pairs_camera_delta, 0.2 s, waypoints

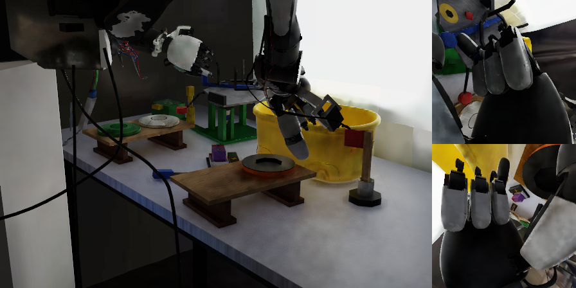R 175 3 1050, 0 95 30, -13 30 -94, 68, tips 31 120 77, 34 28 83, 22 77 10, 38 76 -3, 52 74 -17. L -34 -211 1563, 34 72 60, 74 19 -65, 16, tips 33 -89 72, 34 -46 74, 21 -71 12, 36 -70 -1, 51 -70 -13. Camera 438, 0 -95 -30

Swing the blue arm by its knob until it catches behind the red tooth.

R: position x=+0 y=+0 z=+0 rotation rx=+0.0 ry=+0.0 rz=+0.1 grip=+6 thumb thumb_x=+0 thumb_y=-1 thumb_z=+0 index index_x=+0 index_y=+1 index_z=+0 | L: position x=+11 y=-8 z=+23 rotation rx=+0.7 ry=-2.3 rz=-0.7 grip=-16
